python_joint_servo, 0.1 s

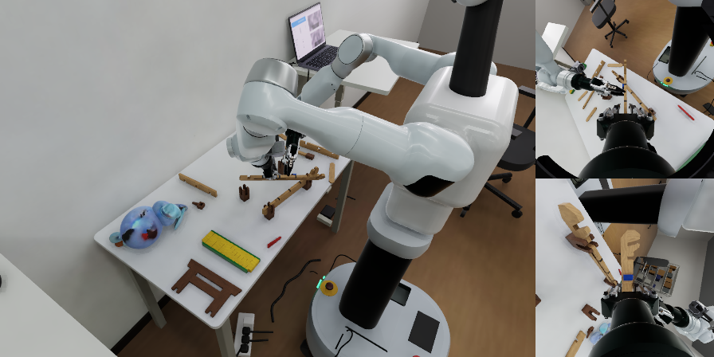R joints 30 77 -133 56 -51 19 77, 448 -13 141, -35 83 -43, -46 24 85, 34. L joints -54 -61 120 -97 -25 -23 14, 466 43 182, 5 -56 -83, -55 67 -49, 26. Camera -2 800 962, 41 -62 -67, -84 -55 0
right.servo_j([0.517, 1.350, -2.330, 0.981, -0.891, 0.324, 1.347])
right.gripper.move(0.034)
left.servo_j([-0.947, -1.062, 2.101, -1.694, -0.429, -0.396, 0.238])
left.gripper.move(0.026)

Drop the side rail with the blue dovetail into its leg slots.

right.servo_j([0.515, 1.347, -2.330, 0.977, -0.893, 0.326, 1.348])
right.gripper.move(0.000)
